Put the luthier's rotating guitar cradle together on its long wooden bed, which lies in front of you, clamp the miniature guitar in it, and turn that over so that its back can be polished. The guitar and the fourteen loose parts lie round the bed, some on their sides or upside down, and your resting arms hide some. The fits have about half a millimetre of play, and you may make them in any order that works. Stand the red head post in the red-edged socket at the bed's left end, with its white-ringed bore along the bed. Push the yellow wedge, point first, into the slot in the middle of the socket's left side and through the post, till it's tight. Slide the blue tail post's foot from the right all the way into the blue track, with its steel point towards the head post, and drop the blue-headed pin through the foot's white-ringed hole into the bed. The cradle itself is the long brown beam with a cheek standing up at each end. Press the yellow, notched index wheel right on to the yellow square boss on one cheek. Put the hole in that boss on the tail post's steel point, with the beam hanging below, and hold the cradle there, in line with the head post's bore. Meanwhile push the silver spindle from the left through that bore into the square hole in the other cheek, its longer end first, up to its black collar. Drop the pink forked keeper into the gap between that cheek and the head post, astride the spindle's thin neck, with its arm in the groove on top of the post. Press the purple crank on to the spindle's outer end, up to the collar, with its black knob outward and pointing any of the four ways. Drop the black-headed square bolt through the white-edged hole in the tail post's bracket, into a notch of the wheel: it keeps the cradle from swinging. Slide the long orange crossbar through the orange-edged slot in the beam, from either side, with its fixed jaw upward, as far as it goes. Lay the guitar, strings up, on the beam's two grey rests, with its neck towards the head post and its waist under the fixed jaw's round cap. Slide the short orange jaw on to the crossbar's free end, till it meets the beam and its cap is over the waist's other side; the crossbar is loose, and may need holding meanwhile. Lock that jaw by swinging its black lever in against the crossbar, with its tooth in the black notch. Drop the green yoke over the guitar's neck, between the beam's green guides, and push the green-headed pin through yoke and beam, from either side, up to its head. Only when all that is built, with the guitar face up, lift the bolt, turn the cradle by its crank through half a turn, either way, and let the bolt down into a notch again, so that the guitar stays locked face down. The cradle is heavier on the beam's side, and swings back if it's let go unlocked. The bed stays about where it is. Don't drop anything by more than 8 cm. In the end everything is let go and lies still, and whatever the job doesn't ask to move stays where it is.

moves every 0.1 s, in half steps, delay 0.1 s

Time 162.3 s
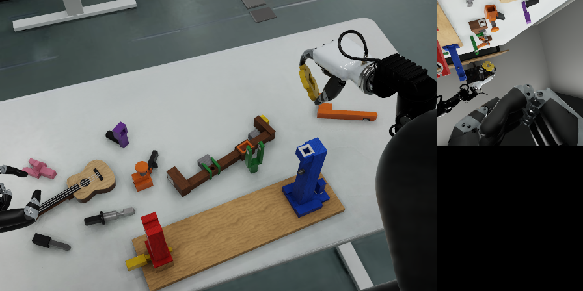C554 R542670414441580508468467589075e621620341 L423660351569515571434472570029e418617240

R438488465515472480490
R437492459515470480490
R437496453515470480490
R440500451514472481490
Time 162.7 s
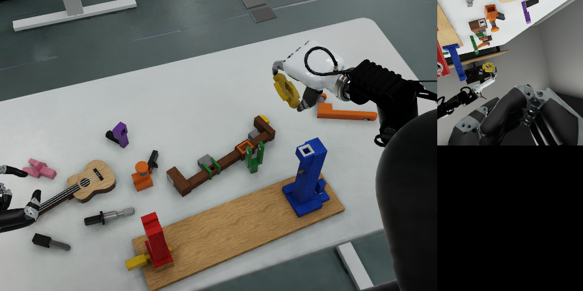C554 R530668407453588507445465576075e616618343 L423660351569515571434472570029e418617240

R460500468510482488490
R463504465509482490490
R458508453511476485490
R465508459508480488490
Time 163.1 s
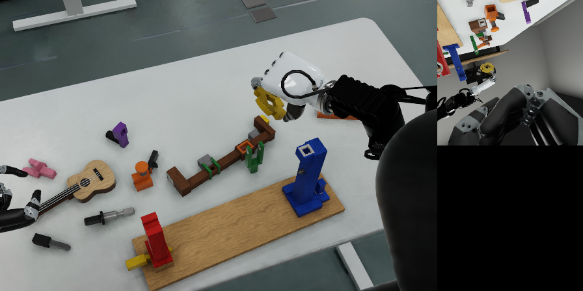C554 R521669399461592508431465563075e611617344 L423660351569515571434472570029e418617240

R467510460507480490490
R464518449509476486490
R468516454506480489490
R473518454507480490490
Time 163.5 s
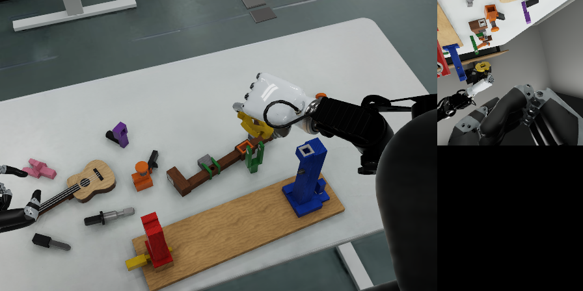C554 R514672390469595508419469550075e607616345 L423660351569515571434472570029e418617240

R473526447511476487490
R474524450506478487490
R478526451508478488490
R480532445513476485490
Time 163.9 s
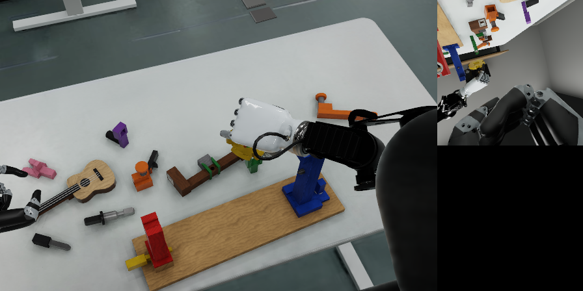C554 R510677381476596510410474535075e604616346 L423660351569515571434472570029e418617240

R485528455508482488490
R486530458508480488490
R488540452516474482490e479514500
R491528462510484488490e487514500
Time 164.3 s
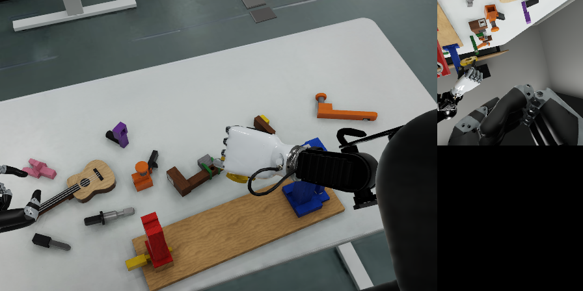C554 R507685371486597518403483515075e599617346 L423660351569515571434472570029e418617240

R497532463507484490490
R499542462516478484490
R502552454517474480490
R505546459516478484490
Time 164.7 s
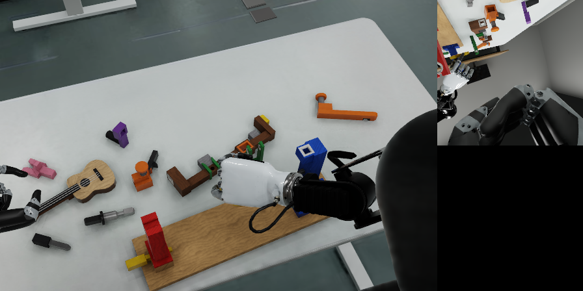C554 R507692364492597525400491503075e596619346 L423660351569515571434472570029e418617240

R505534472510484488490
R510528482507488492490e479488500
R516524490504488493490e483482501
R513516494504490495490
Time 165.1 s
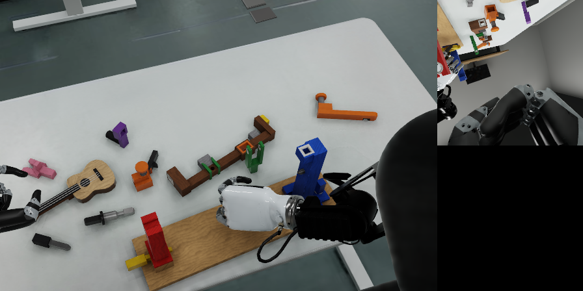C554 R509700359497595532401500490075e592619346 L423660351569515571434472570029e418617240

R509512497503492497490
R509512497503494497490
R509512497501496496490e485486500
R509512497501496498490e484484499
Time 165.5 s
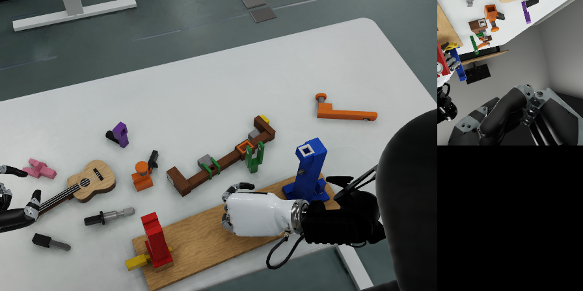C554 R511702359498594533401503486075e591618346 L423660351569515571434472570029e418617240

R505506497503492499490
R508508496503494497490
R504504499
hold
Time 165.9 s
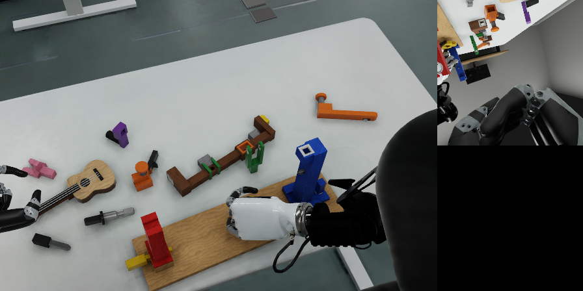C554 R513704358498594535402505482075e589616346 L423660351569515571434472570029e418617240

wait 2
R499504497
R499510497
R501512498
R501512498
R501510498
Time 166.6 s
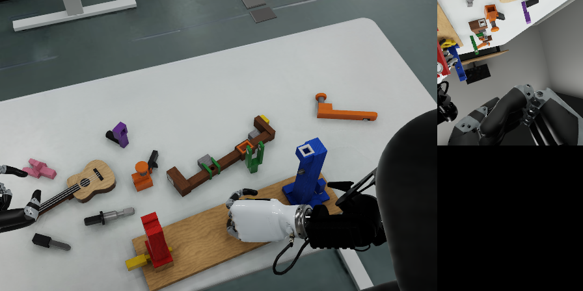C554 R513706358498594535402505482075e588617346 L423660351569515571434472570030e418617240

R501510498e486498498
R501506498e488496498
hold
hold
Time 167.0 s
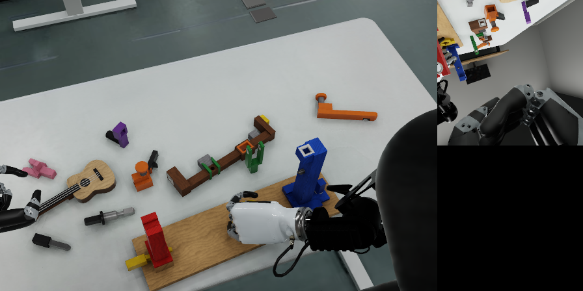C554 R513707358499594535402505482075e587617346 L423660351569515571434472570030e418617240

hold
R497500501499500502522 L500500500500500500520
R497500501499500502522 L500500500500500500520
R500500500498500499517 L500500500500500500511
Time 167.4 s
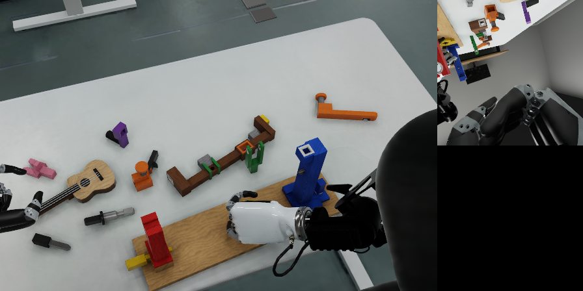C554 R513707358498594535402505482080e587617346 L423660351569515571434472570041e418617240

R501500498498500499505
hold
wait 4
R498488499497502503500 L507506504501504504500
R498476499496506507500 L514512509501508511500
